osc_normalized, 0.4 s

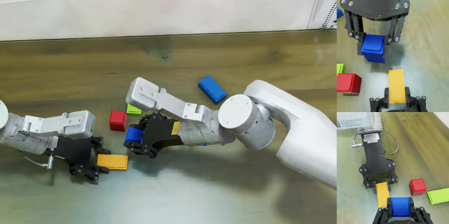R 433 84 79, 23 74 -63, 95 -30 -1, 31. L 411 158 15, -9 -71 -70, -99 13 0, 30. Camera 112 40 843, 44 -3 -90, -7 -100 0

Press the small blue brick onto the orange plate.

[-0.130, 0.089, -0.045, 0.009, -0.002, 0.201, 0.45, 0.000, 0.000, 0.000, 0.000, 0.000, 0.000, 0.45]
